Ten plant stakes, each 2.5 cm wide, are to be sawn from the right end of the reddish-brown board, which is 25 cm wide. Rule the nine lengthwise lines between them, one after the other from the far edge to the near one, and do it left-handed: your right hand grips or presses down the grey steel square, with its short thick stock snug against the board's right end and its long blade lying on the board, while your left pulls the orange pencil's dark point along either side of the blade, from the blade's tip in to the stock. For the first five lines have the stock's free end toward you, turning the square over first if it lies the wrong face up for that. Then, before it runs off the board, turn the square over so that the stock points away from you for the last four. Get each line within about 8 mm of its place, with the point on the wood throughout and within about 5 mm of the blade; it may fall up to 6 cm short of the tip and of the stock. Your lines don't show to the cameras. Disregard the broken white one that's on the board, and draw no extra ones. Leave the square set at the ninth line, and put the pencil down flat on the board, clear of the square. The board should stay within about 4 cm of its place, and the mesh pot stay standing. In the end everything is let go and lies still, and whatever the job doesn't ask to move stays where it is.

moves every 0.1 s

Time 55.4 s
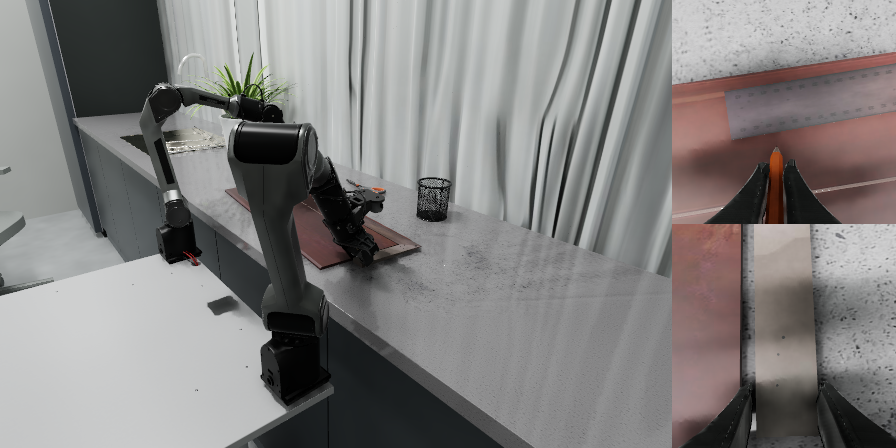C523 R515607448541587528555501416032 L481598543545587519536501407007

R495495503 L501498499
R496498503500500501490
R497500502
R497500502
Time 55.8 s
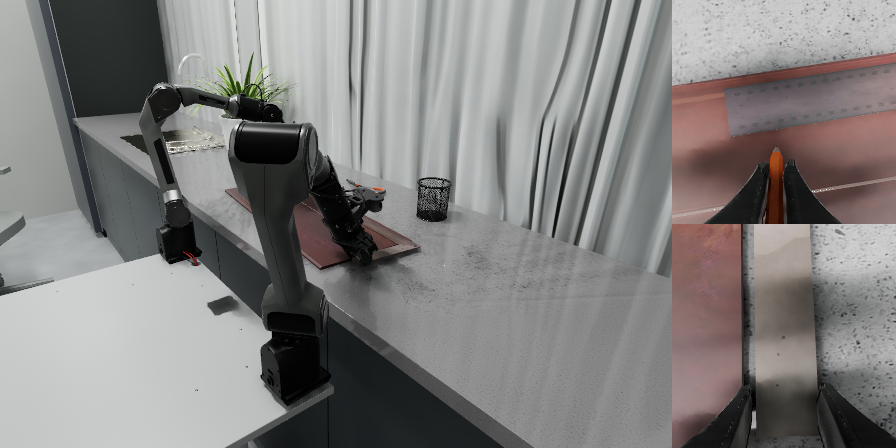C523 R515607448541587528554501416032 L481597542545587519536501407007

R497500502
R498500502 L501502503
R498500502 L501504506499499500494
R497500503 L501504506
R496500505 L502504504
R496500505 L502504503
R496499505 L502504502
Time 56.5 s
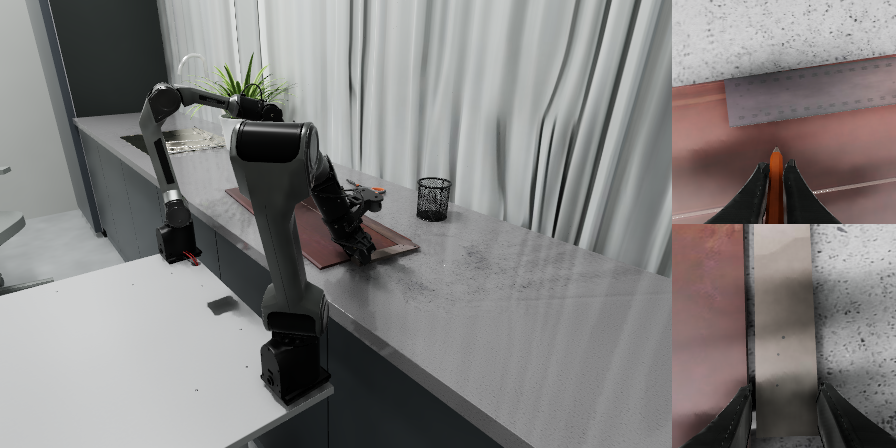C523 R514607448541587527552502415032 L481597543546587519536501407007

R497499504 L502504502
R498499503 L502504502
R498500503 L502503502
R498500503 L501502501
